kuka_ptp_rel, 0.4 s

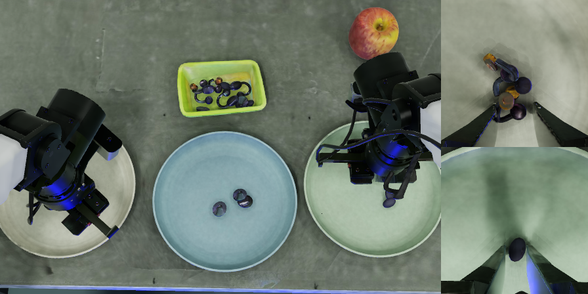R joints 19 102 64 -51 0 16, 293 -206 17, -1 0 -100, 5 -100 0, 15. L joints -23 92 52 -49 -1 17, 234 203 17, -3 0 -100, -65 -76 2, 26. Camera 26 6 866, 34 0 -94, 3 -100 1

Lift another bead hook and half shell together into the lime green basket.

R: PTP_REL {A1 0.03, A2 -1.15, A3 2.35, A4 -3.71, A5 0.00, A6 -0.02}
R: GRIP(0.0)
L: PTP_REL {A1 -0.16, A2 -1.59, A3 2.37, A4 -3.96, A5 -0.05, A6 -0.21}
L: GRIP(11.2)
